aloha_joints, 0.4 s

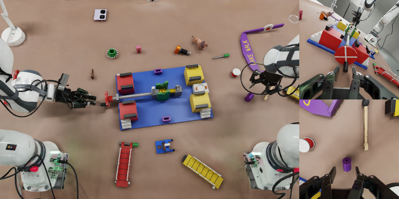R joints -16 -10 16 -162 19 141 26, 313 -507 82, -18 15 -97, -67 -75 1, 52. L joints -8 19 8 -158 -86 108 144, 262 306 61, -6 -93 -35, -84 -14 52, 34. Camera -94 15 1027, 35 1 -94, 1 -100 -1
[-0.146, 0.337, 0.137, -2.763, -1.506, 1.880, 2.516, 0.40, -0.288, -0.169, 0.283, -2.826, 0.326, 2.459, 0.461, 0.61]

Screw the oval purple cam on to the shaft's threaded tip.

[-0.184, 0.436, 0.082, -2.720, -1.603, 1.889, 2.582, 0.40, -0.284, -0.037, 0.306, -2.835, 0.338, 2.578, 0.463, 0.61]
